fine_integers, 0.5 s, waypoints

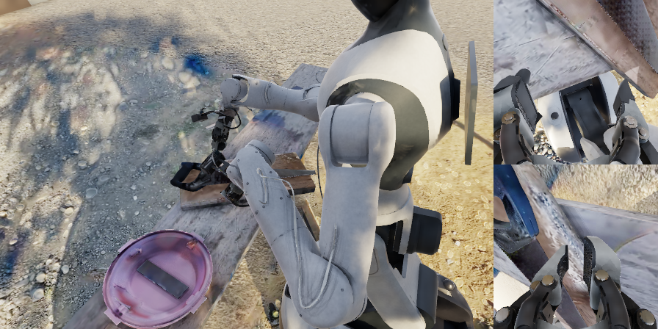R 527 -46 76, 13 46 -88, 6 -89 -46, 15. L 292 180 167, 37 -40 -84, -22 -92 34, 81. Camera -40 757 849, 35 -66 -66, -88 -47 0
52675,-4643,7553,-26529,-377,-1884,1476,29234,18002,16710,26873,-2041,5771,8087

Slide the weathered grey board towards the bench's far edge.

52758,-4516,7695,-26512,-427,-1906,1380,25699,13049,13687,26789,-1572,4398,6140
